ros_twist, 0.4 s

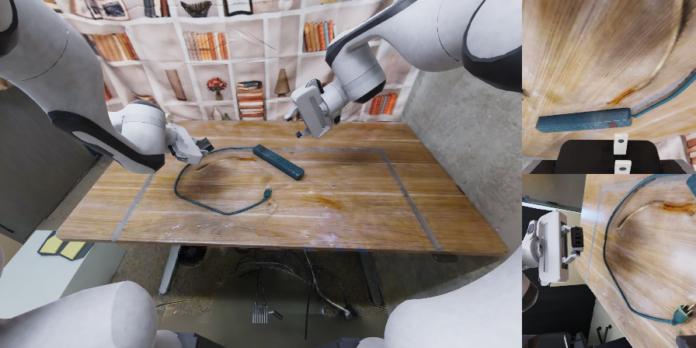R 592 -84 251, -29 80 -52, 18 -49 -85, 78. L 579 242 170, 43 -68 -60, 83 55 -2, 53. Camera 15 4 628, 69 3 -73, 3 -100 -2

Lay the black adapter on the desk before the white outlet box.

right_twist: {linear: {x: 0.000, y: -0.001, z: 0.001}, angular: {x: -0.01, y: 0.00, z: 0.00}}
right_gripper: {position: 0.078}
left_twist: {linear: {x: 0.024, y: 0.114, z: -0.023}, angular: {x: 0.13, y: 0.09, z: 0.10}}
left_gripper: {position: 0.012}
